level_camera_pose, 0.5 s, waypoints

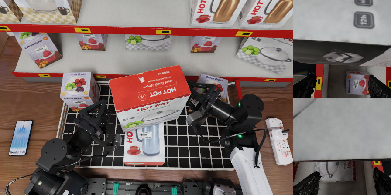R 142 559 279, -79 7 60, -3 -100 8, 63. L -118 549 213, 50 5 86, 2 100 -7, 62. Camera 864, 1 91 41, 100 -1 0
R535640320421507560497400508063 L470637303550505586502600493062

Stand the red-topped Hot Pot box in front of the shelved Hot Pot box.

R532639320421507561498400509062 L475639304553507585501600492062
